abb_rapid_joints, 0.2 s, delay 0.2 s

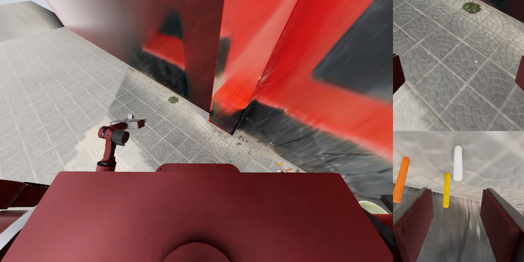R joints 83 -46 -116 -57 -111 2 -13, 290 -723 98, 69 -12 -71, 17 99 0, 38. L joints -88 -88 108 -128 14 80 -17, 566 422 449, 74 2 -67, 2 -100 0, 92. Torso joints 168. Base. Camera 96 -1 1059, 53 1 -84, 1 -100 -1
T_ROB_R: MoveAbsJ [82.8,-45.9,-116.4,-57.3,-110.6,2.1,-12.5], vmax, fine, tool0;
T_ROB_R: g_MoveTo 37.8;
T_ROB_L: MoveAbsJ [-88.4,-87.8,108.4,-128.1,13.6,80.2,-17.2], vmax, fine, tool0;
T_ROB_L: g_MoveTo 91.6;
Set_torso [168.1];
Set_base [0.0,0.0,0.0];

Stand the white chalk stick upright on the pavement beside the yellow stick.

T_ROB_R: MoveAbsJ [79.3,-46.4,-111.2,-60.1,-112.3,0.4,-13.5], vmax, fine, tool0;
T_ROB_R: g_MoveTo 38.3;
